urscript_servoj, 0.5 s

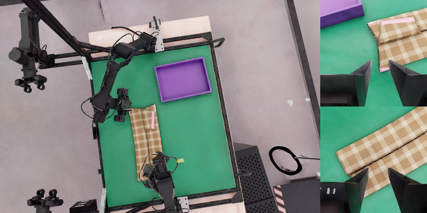R joints 7 73 40 -43 -16 -49, -72 -231 76, -31 20 -93, 53 85 1, 36. L joints -35 129 101 -76 -29 -114, -157 108 72, 52 -10 -85, -24 -97 -3, 33. Camera 5 -56 1214, 0 12 -99, 99 -15 -1
servoj([0.1168, 1.2658, 0.6997, -0.7523, -0.2843, -0.8582]) # right
rq_move(139) # right
servoj([-0.6179, 2.2576, 1.7620, -1.3286, -0.5082, -1.9882]) # left
rq_move(149) # left

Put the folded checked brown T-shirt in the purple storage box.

servoj([-0.0430, 1.2895, 0.6619, -0.8537, -0.4874, -1.1921]) # right
rq_move(138) # right
servoj([-0.6057, 2.2646, 1.7551, -1.3071, -0.5130, -1.9739]) # left
rq_move(152) # left
